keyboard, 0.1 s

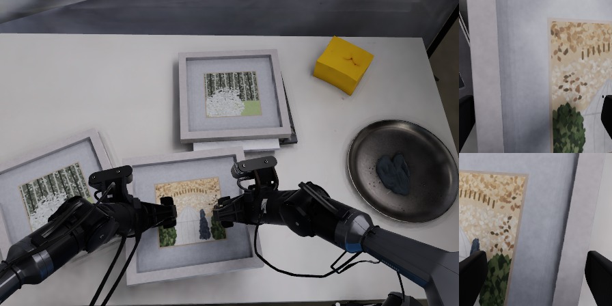R 48 758 234, -40 87 27, 90 32 30, 80. L -131 754 210, 23 93 30, 96 -27 11, 100. Camera 860, 4 91 42, 100 -4 0

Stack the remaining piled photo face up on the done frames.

R> a14 w1 q1 x1 L> a14 f1 q1
